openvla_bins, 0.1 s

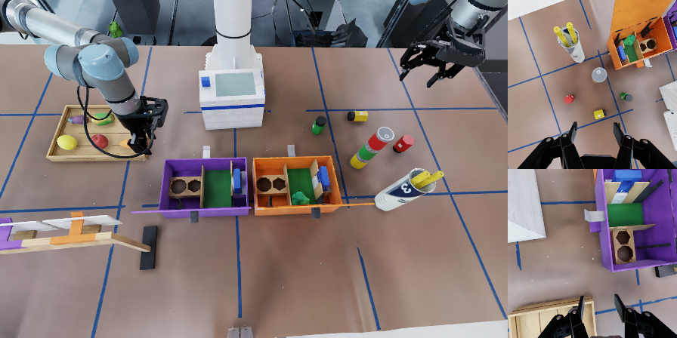R -340 -79 769, -1 52 85, -2 85 -52, 61. L 463 -252 674, -5 44 90, -95 -29 9, 75. Camera 793, 5 -43 -90

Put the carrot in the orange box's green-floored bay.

113 121 132 132 127 130 178 128 128 128 128 128 128 218
